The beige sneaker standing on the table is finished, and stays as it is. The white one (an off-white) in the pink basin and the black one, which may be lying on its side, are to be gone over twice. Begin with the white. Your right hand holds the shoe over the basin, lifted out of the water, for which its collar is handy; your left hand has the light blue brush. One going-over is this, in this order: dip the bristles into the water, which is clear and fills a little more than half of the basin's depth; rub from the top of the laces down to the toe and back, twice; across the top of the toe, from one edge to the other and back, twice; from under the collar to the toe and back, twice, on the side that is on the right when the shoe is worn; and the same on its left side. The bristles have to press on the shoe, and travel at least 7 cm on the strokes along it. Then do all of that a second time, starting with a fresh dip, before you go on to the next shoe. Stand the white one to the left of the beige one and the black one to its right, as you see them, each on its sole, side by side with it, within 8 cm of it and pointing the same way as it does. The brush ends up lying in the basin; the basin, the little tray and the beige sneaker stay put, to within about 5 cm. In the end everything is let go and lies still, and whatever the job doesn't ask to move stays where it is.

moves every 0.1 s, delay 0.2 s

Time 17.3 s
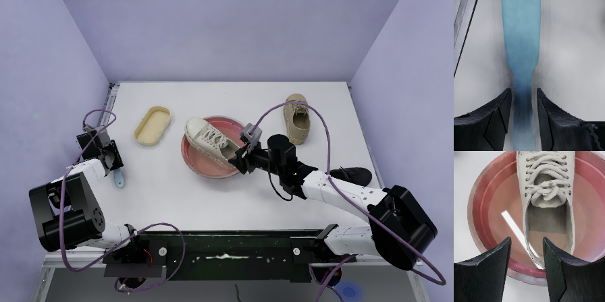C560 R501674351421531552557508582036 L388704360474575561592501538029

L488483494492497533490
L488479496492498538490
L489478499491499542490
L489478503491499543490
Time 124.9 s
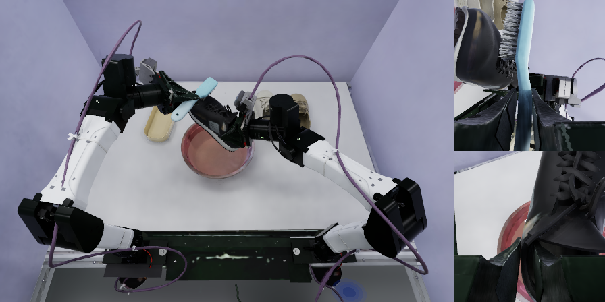C560 R493649355407525527531513594011 L475624369577534553534406511016

R497497494495499502490 L486522497494494502490
R500499501517494496491 L501526521490498503490
R502500506535490491491 L516518544490502503490
R503500510547487488491 L523506557493503502490
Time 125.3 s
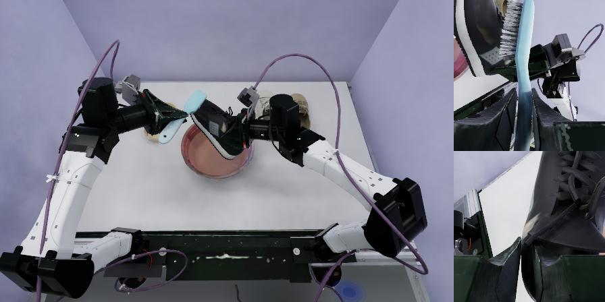C560 R492648352407525527535541584011 L469624354575531558533406508016

R502499508540488490490 L519495547498502502490
R499496505531490493490 L510490533501500501490
R498495501519493497490 L503488515503499501490
R497495499511495499490 L502485505504499501490
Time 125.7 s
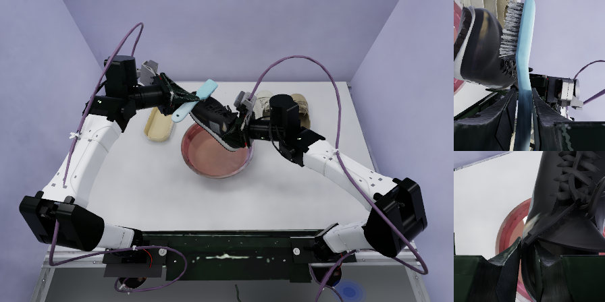C560 R493649355407526527530508595011 L476626371577535552534407513017

R497496497506496500490 L501487500503499501490
R497496497503497500490 L500489499502498501490
R498502500505501497490 L501491502
R498506504507506494490 L503491504499498501490
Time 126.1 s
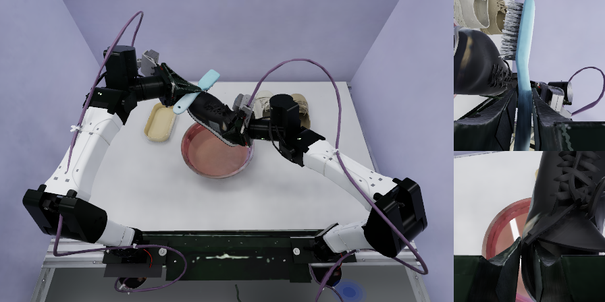C560 R493649356407525527527496596011 L477620373578532554533406507017

R497520503512511485490 L516501509491501501490
R495533500515516476490 L527513513483503502490
R500542497517518468490 L539535509472506505490
R510549498517520462490 L545552501463508508490
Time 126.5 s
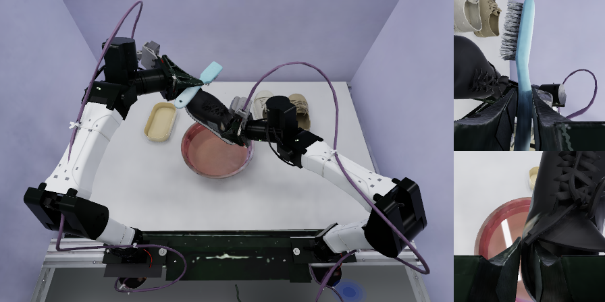C560 R491650357409527532529486595011 L480615375579530553533406504017

R523546506515521462491 L540557485461508510490
R532541513513522464490 L533554472462508511490
R531532515509519472490 L519540468469505509490
R525525514505515478490 L509526470477503507490
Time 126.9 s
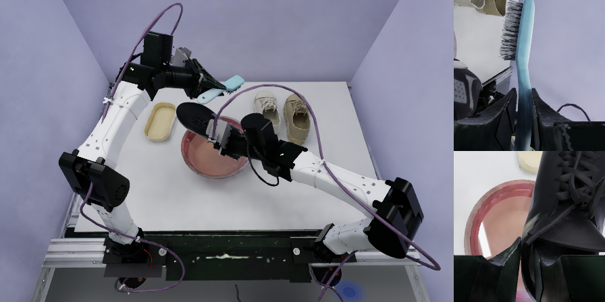C560 R488658352422543546530461587011 L496627377582546533540411523017

R518519511502511485491 L501513479485500505490
R511514507500507490490 L498507487489499503490
R508510504500506493490 L496505492492499502490
R506508503500505495491 L497504494493498502490
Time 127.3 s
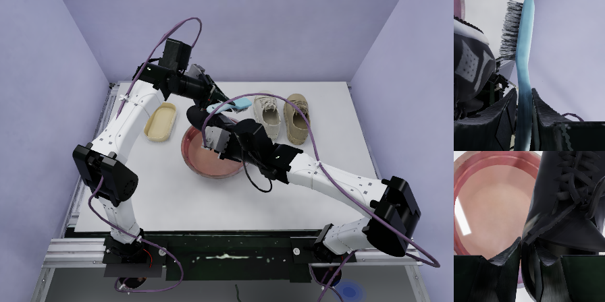C560 R493663355436552557531450581011 L500635371581556520547419536017

R505508503499505495490 L497504494494498502490
R505508503499505496491 L497504495493498502490
R504508502499504496490 L497504495494499501490
R504507501499503497491 L498503497496499501490
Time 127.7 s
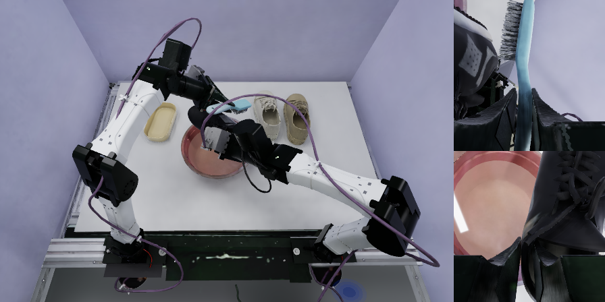C560 R494663356438553558531449580011 L500635370580557519547420538017

R503505500 L499502499
hold
hold
hold
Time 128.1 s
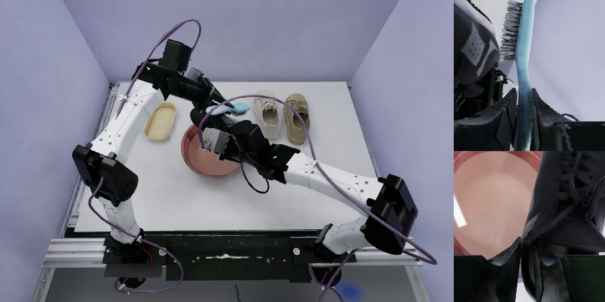C560 R495665356442555560531448579011 L500635369580558517548423542017

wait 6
L500511496496501502490
L500523491492502504490
R499498501502498498491 L495527489494503506490
R499498502504496496491 L490529488496504506490
R499498501503497497490 L479522499497499505490
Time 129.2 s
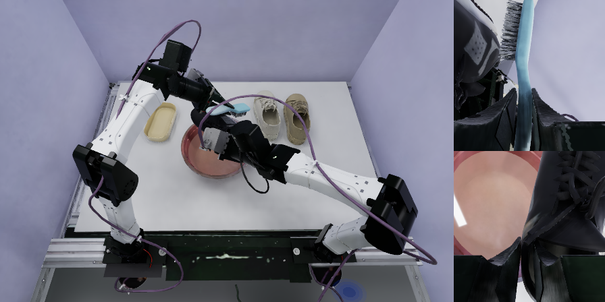C560 R495665356442555560532448579011 L500637368579559516548424543017

R500500500502498498491 L469511510498494503490
R499500498495504506491 L454503530491481500490
R498501496489510512491 L440501546483470498490
R497501494483517519491 L448508549474465497490
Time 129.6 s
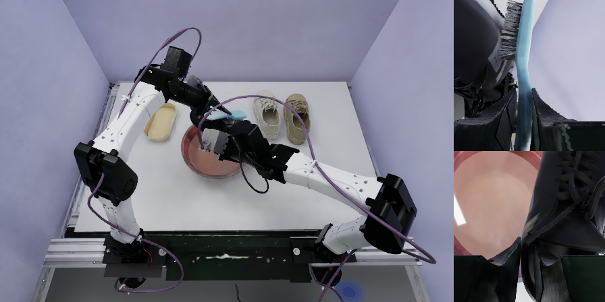C560 R495666356442556559530448580011 L496642369578561514549427547016

R496502493479521523490 L464516546468465495490
R500499498490512512490 L496512520482485498490
R503497504501502501490 L518504495499504501490
R505494508511494492490 L536495467513520504490
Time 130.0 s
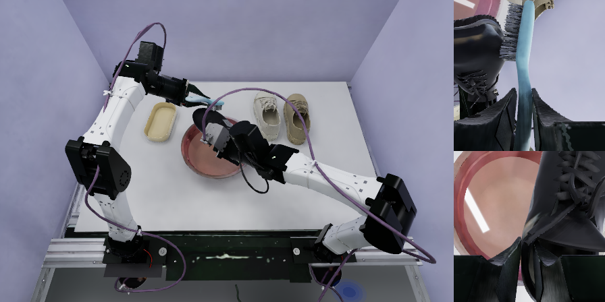C560 R494667354441556558546465582011 L481644383574563525528438573017

R505492510516489487491 L549493446519530505490
R504491511519487485491 L545494441520531505490
R504489512520486485491 L534494442520529505490
R503490511516490489491 L498492472515514503490
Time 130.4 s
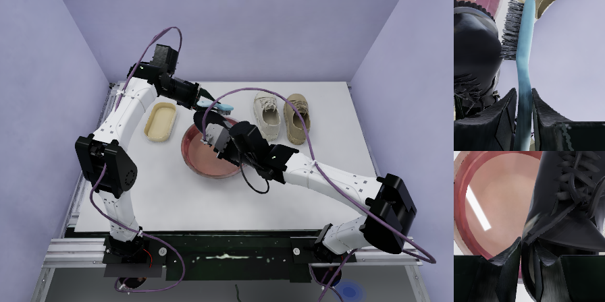C560 R494668353441558557542461582011 L492646377576563517539435565017

R502491509511494493491 L471489500512501502490
R500494504501503504491 L449492529499483500490
R499496501492511512491 L438494545487471498490
R497498498485518519491 L450502546476467495490
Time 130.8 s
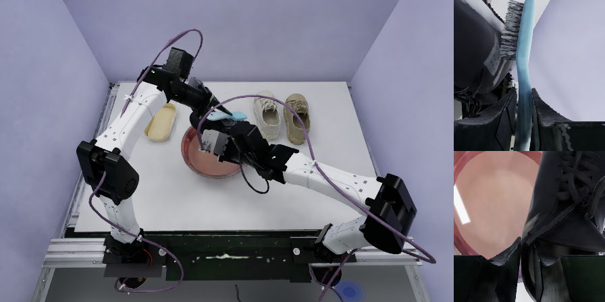C560 R495667355442557557530449581011 L496643370577562513549428549017

R496498496481522524491 L468508542469467493490
R498496500491512513491 L498507517483486496490
R501494505502502502491 L519502495499504501490
R503492508511494493491 L538494466511519503490
